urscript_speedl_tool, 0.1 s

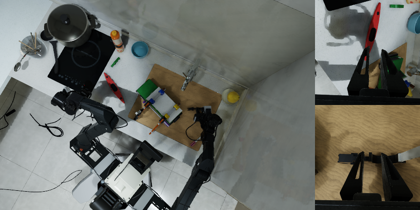R 268 1412 199, -15 62 77, 98 18 5, 24. L -379 1245 258, 16 81 56, 56 -54 62, 15. Camera 1458, 1 99 16, 100 -1 0

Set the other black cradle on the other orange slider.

speedl(in_tool([-0.007, 0.002, 0.004, -0.03, -0.04, -0.01]), a=5) # right
rq_move(255) # right
speedl(in_tool([0.000, 0.000, 0.000, 0.00, 0.00, 0.00]), a=5) # left
rq_move(215) # left
